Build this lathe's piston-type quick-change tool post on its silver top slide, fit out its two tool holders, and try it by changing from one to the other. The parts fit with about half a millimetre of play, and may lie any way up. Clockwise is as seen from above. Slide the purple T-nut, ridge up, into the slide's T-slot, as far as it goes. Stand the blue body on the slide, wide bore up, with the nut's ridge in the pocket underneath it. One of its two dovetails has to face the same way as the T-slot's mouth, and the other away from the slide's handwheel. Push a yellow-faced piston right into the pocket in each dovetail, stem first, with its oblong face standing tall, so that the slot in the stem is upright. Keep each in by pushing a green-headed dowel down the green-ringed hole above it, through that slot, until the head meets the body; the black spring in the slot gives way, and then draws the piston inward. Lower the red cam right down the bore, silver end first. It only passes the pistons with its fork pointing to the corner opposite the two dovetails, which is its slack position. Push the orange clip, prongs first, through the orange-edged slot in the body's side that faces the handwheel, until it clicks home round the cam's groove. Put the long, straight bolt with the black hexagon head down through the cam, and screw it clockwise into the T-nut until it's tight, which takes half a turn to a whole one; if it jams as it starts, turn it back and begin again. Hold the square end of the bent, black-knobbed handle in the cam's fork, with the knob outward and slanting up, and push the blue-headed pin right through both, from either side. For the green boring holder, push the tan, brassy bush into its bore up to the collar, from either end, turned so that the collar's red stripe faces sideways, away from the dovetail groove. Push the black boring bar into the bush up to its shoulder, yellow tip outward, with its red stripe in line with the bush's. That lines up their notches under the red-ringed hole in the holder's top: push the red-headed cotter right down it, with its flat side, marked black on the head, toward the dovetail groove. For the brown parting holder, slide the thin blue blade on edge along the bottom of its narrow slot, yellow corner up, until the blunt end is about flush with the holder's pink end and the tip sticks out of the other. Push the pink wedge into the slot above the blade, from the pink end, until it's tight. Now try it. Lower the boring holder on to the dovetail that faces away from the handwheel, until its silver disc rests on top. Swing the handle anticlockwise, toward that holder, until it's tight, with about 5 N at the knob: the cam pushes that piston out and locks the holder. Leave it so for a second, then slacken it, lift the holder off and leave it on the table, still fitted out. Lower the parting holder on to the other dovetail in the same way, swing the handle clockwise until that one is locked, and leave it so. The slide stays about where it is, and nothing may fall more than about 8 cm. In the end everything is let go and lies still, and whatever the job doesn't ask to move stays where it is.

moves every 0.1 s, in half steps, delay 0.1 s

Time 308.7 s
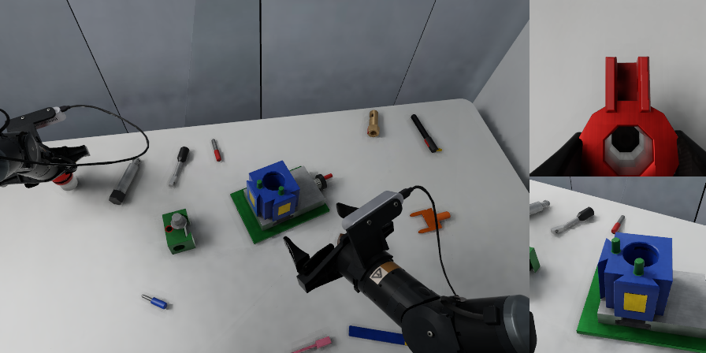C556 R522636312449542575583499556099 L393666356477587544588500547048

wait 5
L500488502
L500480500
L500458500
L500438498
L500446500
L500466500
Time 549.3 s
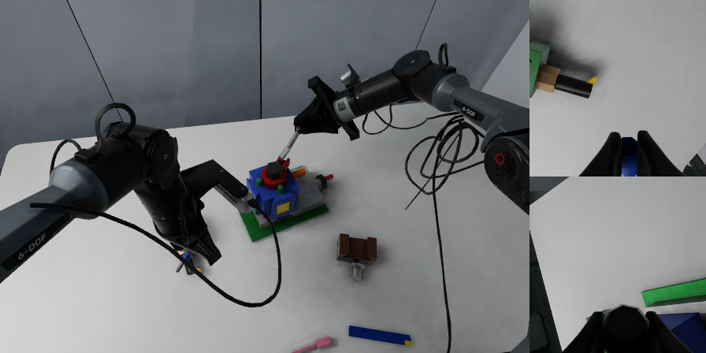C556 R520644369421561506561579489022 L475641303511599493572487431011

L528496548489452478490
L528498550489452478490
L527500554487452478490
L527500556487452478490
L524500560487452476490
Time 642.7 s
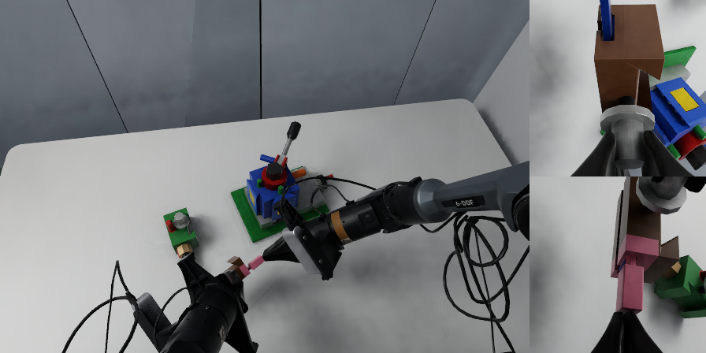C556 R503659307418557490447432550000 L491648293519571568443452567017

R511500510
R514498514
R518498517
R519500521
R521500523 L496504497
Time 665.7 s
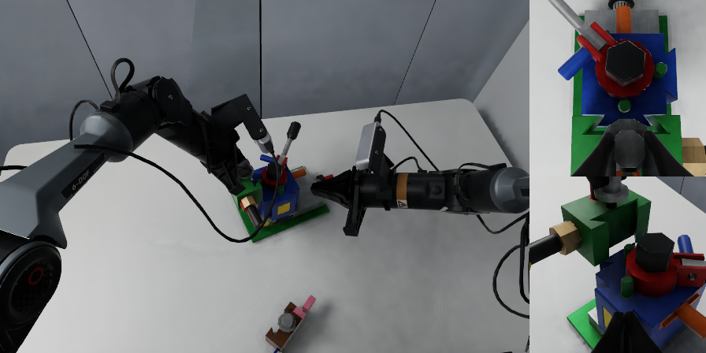C556 R524643331413542527530500595000 L494636338546587519541499409017

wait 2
L498500498
hold
L498504498
L498506498
L498508498
L499510496
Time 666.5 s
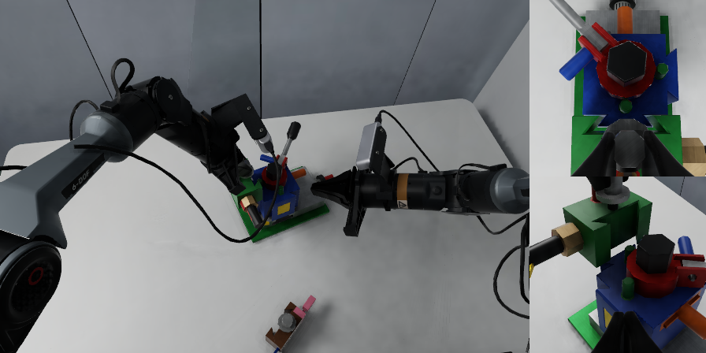C556 R524642331413541527530500595000 L493637338546587520541499409017

L499512496
L499512496
L501512496
L501512496
L501514496
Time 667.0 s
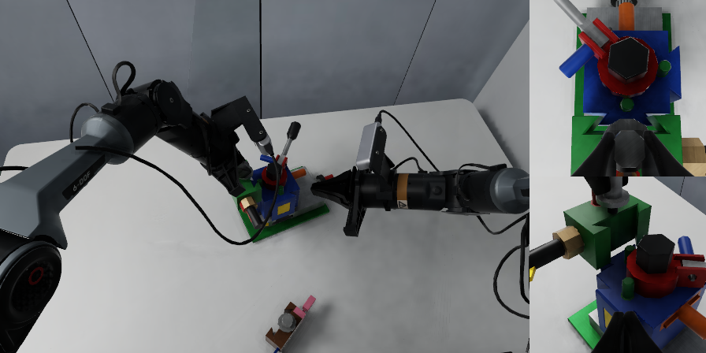C556 R524642331413541527530500595000 L493638338545587520542499409017

L501514496
L501514496
L499512496
L499510496
L499510496
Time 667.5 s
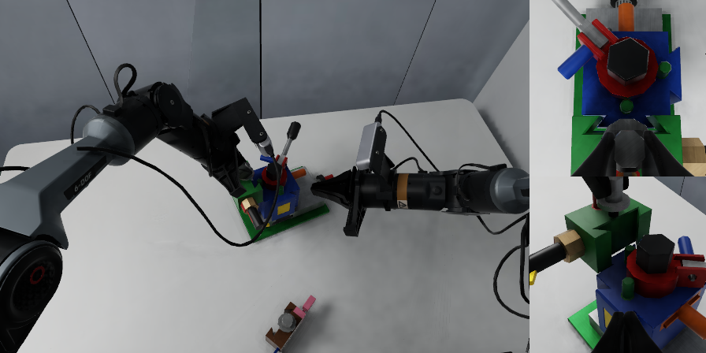C556 R524642331413541527530500595000 L494638338546587520542499409017

L499510496
L498508498
L498506498
L496506497
L496504497
L499502496
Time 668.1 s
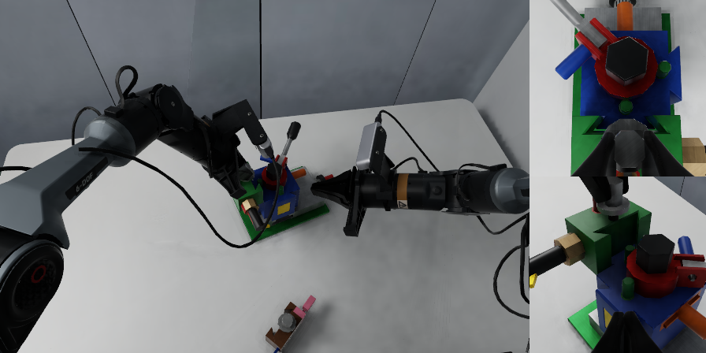C556 R524642331413541527530500595000 L494639338546586520541499409017

L499502496
L499502496
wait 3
L498506498
L500510498
L500522500
L500534500
L500544500
L500546500
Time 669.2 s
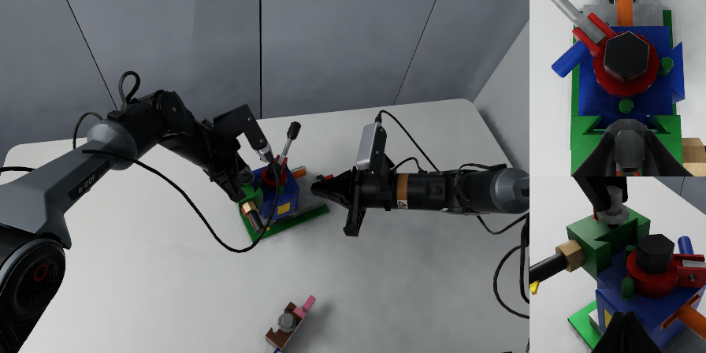C556 R524642331413541527530500595000 L494642338546586520541500409017

L500534500
L500528500
L500524500
L500524500
L500522500
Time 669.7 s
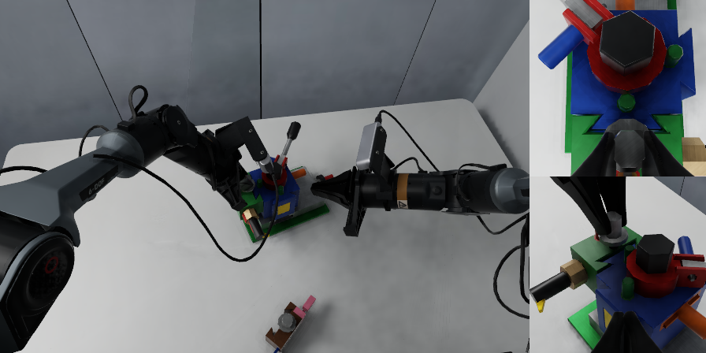C556 R524642331413541527530500595000 L494648338546586520541500409017

L500518500
L500516500
L500514500
L500512500
L500510500
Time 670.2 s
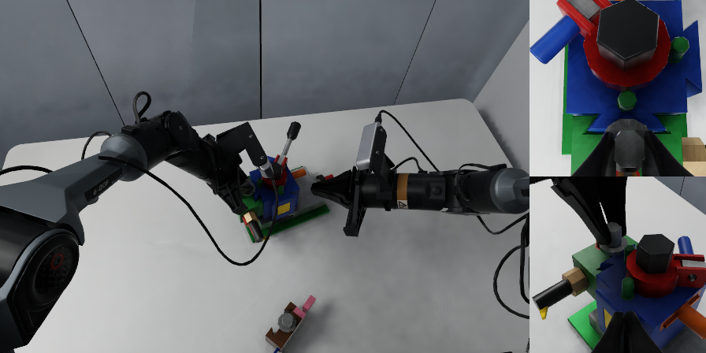C556 R524642331413541527530500595000 L494651338546586520541500409017

L498508498
L498508498498500502490
L498508498
L498508498
L498508498
L496508497
L498508498
L498508498
L498508498
L498506498
L498506498
L498506498
L498506498
L498506498
L498504498
L498504498
L498504498
L500504498
hold
hold
L498504500
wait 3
L500502498498500500514
L500502498498502500512
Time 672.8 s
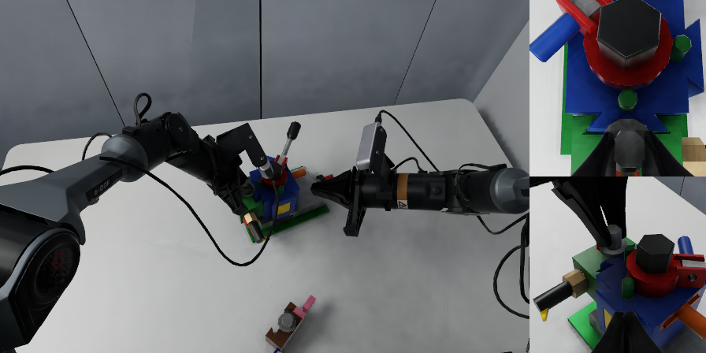C556 R524642331413541527530500595000 L494652338546586520541500409018

L494490497500502500510
L486470498
L473444492
L461418489
L473422494
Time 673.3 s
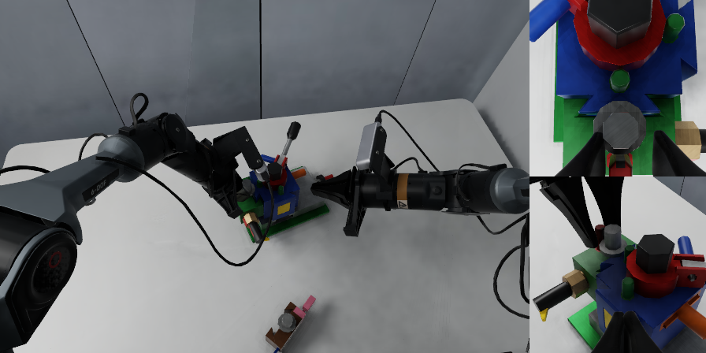C556 R524642331413541527530500595000 L491652335544588517540497409028

L489434505509498495500
L501452510509498495500
L504460513509500495500
L504460513511500495500
L504460515511500495500
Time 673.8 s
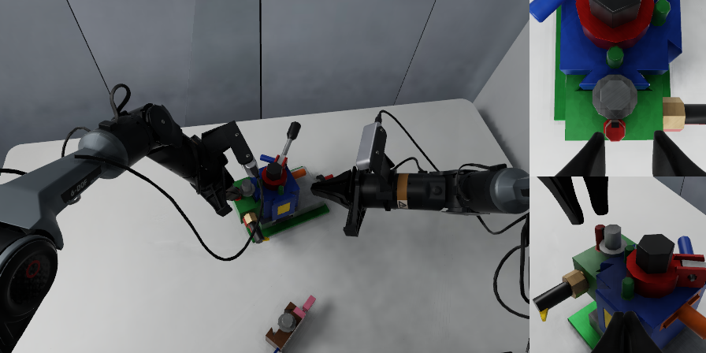C556 R524642331413541527530500595000 L488647333544589515541495409028

L504464515511500495500
L505474511508500497500
L503486504
L504494503
hold
